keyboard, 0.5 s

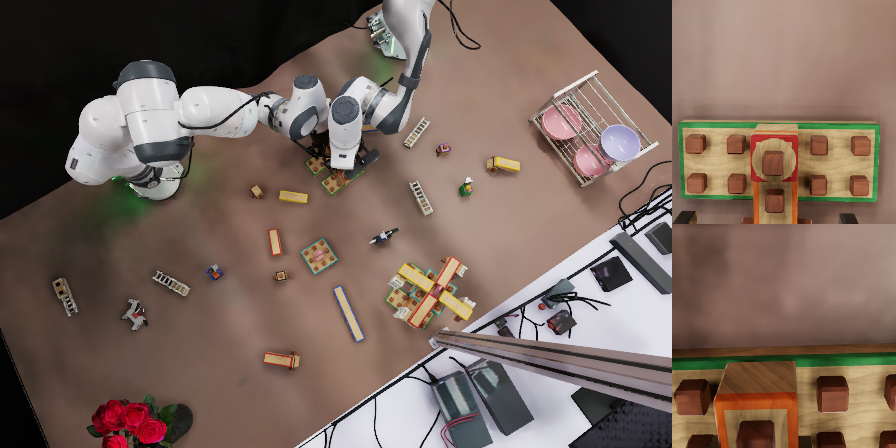R -34 1287 549, 16 96 -22, 79 1 61, 32. L 22 1188 477, 0 100 0, -78 0 -62, 66. Camera 1329, 0 97 23, 100 0 0

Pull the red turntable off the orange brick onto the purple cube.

R> d2 r2 x32 L> d7 f38 s9
